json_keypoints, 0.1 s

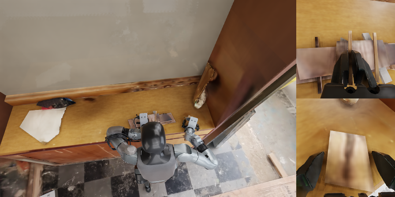R 228 -287 825, 70 -36 -61, -47 -88 -1, 81. L 261 33 890, 77 -16 -61, -8 -98 16, 6. Camera -130 32 1907, 48 -2 -88, -8 -100 -2
{"right": {"points": [144.1, -243.5, 898.8, 251.6, -242.6, 825.5, 204.7, -331.6, 824.7]}, "left": {"points": [168.5, 52.5, 963.2, 260.3, 20.8, 891.6, 262.2, 45.9, 887.4]}}

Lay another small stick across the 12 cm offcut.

{"right": {"points": [144.1, -243.5, 898.9, 252.0, -242.1, 825.7, 204.5, -332.2, 824.8]}, "left": {"points": [168.3, 51.7, 956.2, 260.9, 20.9, 885.7, 262.8, 40.5, 882.3]}}
